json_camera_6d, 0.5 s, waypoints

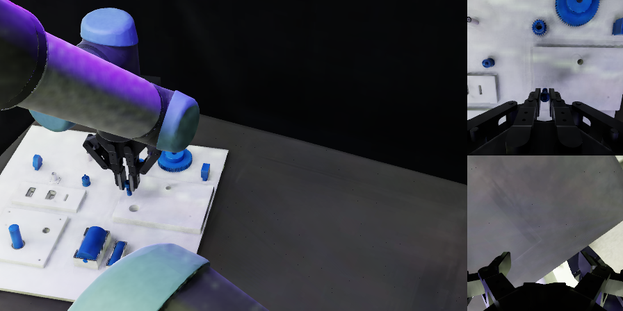R 316 80 825, -1 76 65, 47 58 -67, 85. L -174 38 1240, 0 75 66, 98 12 -14, 11. Camera 911, 0 -76 -66
{"right": {"position": [0.316, 0.080, 0.825], "rotation": [0.882, -0.296, 0.366, 0.471, 0.575, -0.669], "gripper": 0.085}, "left": {"position": [-0.174, 0.038, 1.240], "rotation": [0.185, -0.644, 0.742, 0.983, 0.122, -0.138], "gripper": 0.011}}

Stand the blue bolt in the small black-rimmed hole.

{"right": {"position": [0.316, 0.080, 0.825], "rotation": [0.882, -0.296, 0.366, 0.471, 0.575, -0.669], "gripper": 0.085}, "left": {"position": [-0.305, 0.089, 1.198], "rotation": [0.185, -0.645, 0.741, 0.983, 0.122, -0.139], "gripper": 0.000}}
